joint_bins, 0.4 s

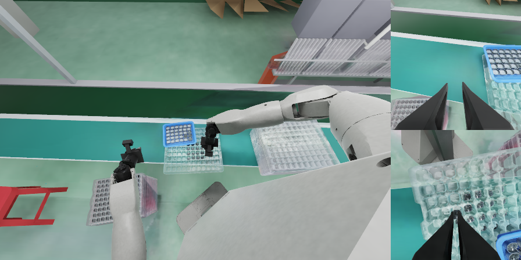R joints -31 -55 77 93 21 9 58, 351 -217 58, -25 25 -94, 72 70 0, 8. L joints 1 19 -20 -90 8 34 15, 592 118 143, 65 -39 -65, -52 -86 0, 28. Torso joints -158. Base. Head -38 63. Camera 185 10 900, 35 -27 -90, -62 -78 -1

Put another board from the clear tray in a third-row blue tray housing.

115 124 121 137 119 128 147 0 128 128 128 128 128 128 128 85 128 128 128 128 128 128
